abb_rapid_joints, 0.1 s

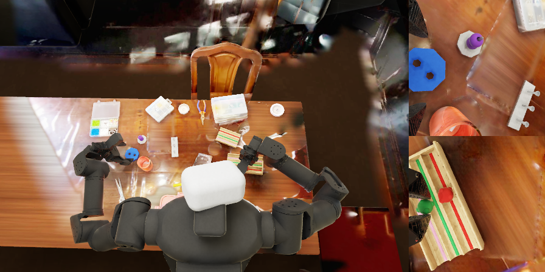R joints -31 -52 56 -114 41 -8 86, 333 -192 59, 0 0 -100, 50 86 0, 21. L joints 10 40 16 -96 -16 22 -77, 378 422 54, 27 -42 -87, -85 -53 0, 88. Camera -5 8 1345, 35 1 -94, 2 -100 -1
T_ROB_R: MoveAbsJ [-31.5,-51.9,56.3,-114.0,40.6,-7.7,85.6], vmax, fine, tool0;
T_ROB_R: g_MoveTo 20.9;
T_ROB_L: MoveAbsJ [10.2,40.4,15.8,-95.8,-15.8,22.1,-76.7], vmax, fine, tool0;
T_ROB_L: g_MoveTo 88.0;

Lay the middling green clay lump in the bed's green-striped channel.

T_ROB_R: MoveAbsJ [-31.5,-51.8,56.3,-113.6,40.6,-7.8,85.6], vmax, fine, tool0;
T_ROB_R: g_MoveTo 13.7;
T_ROB_L: g_MoveTo 88.4;
